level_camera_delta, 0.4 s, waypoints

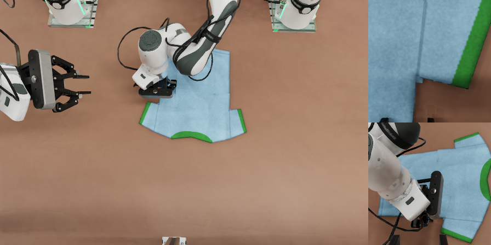R -266 650 324, 59 73 34, 9 37 -93, 39. L -96 1022 475, 1 100 -3, -100 1 5, 38. Camera 1040, 0 95 32, 100 0 0

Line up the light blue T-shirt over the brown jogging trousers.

R500500500500500500499 L501497500501501500462
